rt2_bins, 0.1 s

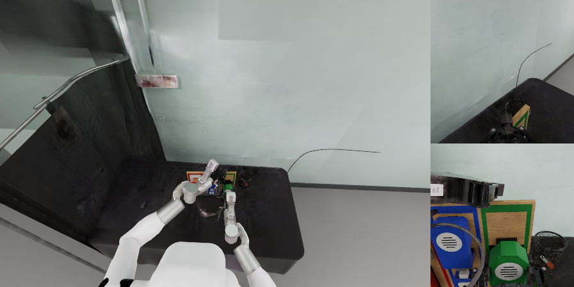R 526 -101 186, 99 8 -14, 8 -100 0, 52. L 593 -79 277, 74 -62 -25, -65 -76 -1, 0. Camera -41 -64 1186, 67 5 -74, 8 -100 1

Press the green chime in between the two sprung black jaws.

0 128 128 128 128 128 128 124 128 128 128 128 128 128 255
